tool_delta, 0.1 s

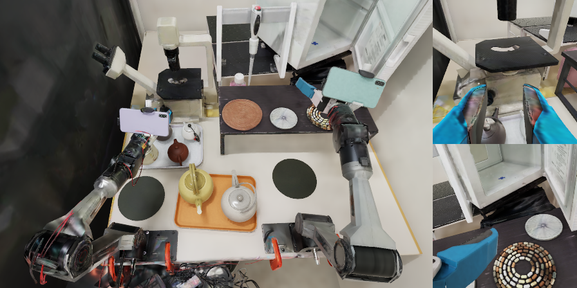R 325 577 596, 14 34 93, 96 17 -21, 110. L -210 697 593, 15 31 94, 99 2 -17, 43. Camera 905, -1 84 54, 100 1 0

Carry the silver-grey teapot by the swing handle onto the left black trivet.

R528518465492499506499 L506523485495495499499
